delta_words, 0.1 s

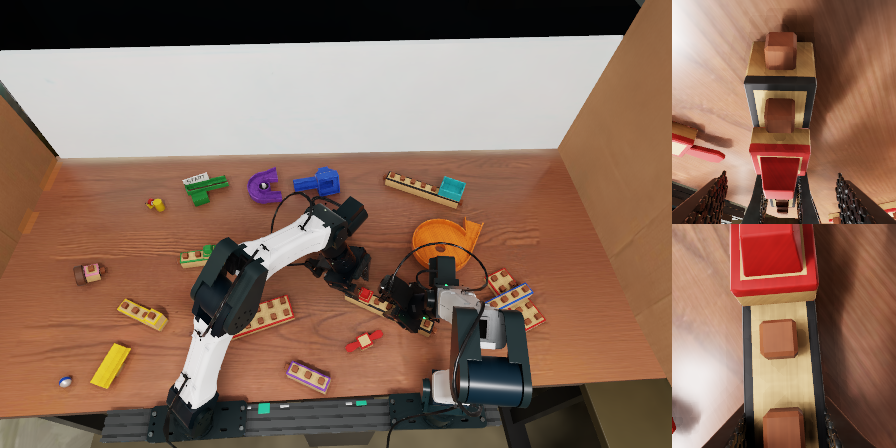R 134 941 386, -55 79 27, 43 -1 90, 32. L 57 889 425, 41 89 -20, 45 -1 89, 55. Camera 964, 0 83 56, 100 0 0

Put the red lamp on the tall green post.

R right 1 down 2 near 2 tipnear 1 close 32 L right 7 down 18 near 6 tipaway 0 close 1
